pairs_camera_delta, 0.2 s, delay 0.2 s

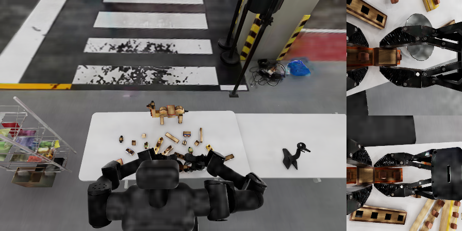R 96 384 1377, -50 41 76, 13 -84 53, 31. L 55 398 1409, 70 45 55, -12 84 -52, 31. Camera 1429, 2 -53 -85

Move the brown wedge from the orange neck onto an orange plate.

R: position x=-6 y=-10 z=-12 rotation rx=+0.4 ry=-1.1 rz=+0.1 grip=-14 | L: position x=-7 y=+3 z=+6 rotation rx=-0.1 ry=-1.3 rz=+0.1 grip=-15
